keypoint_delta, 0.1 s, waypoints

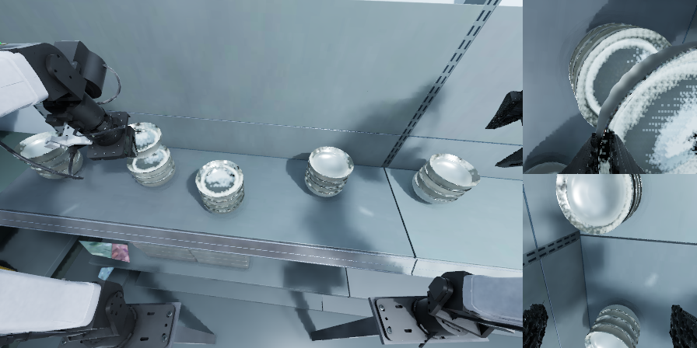R 445 250 286, 5 94 34, -15 34 -93, 80. L -303 357 356, -3 94 33, -12 -34 93, 9. Camera 527, 1 77 64, 100 -2 0

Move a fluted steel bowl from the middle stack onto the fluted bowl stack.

R500500500500500501501500501 L499532503501502495498496511
